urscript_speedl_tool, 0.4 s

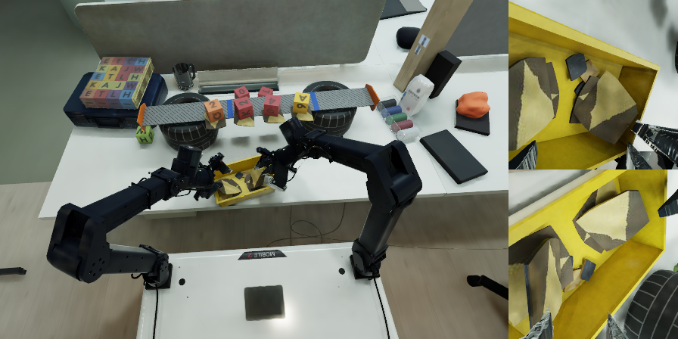R 3 768 500, -69 72 4, -72 -69 6, 32. L -115 761 467, 54 71 45, 54 -70 46, 57. Camera 858, -2 84 55, 100 3 0

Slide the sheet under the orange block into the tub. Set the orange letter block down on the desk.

speedl(in_tool([-0.033, 0.082, -0.044, -0.33, -0.31, 0.15]), a=5) # right
rq_move(162) # right
speedl(in_tool([0.057, 0.098, -0.054, 0.29, 0.25, 0.26]), a=5) # left
rq_move(86) # left
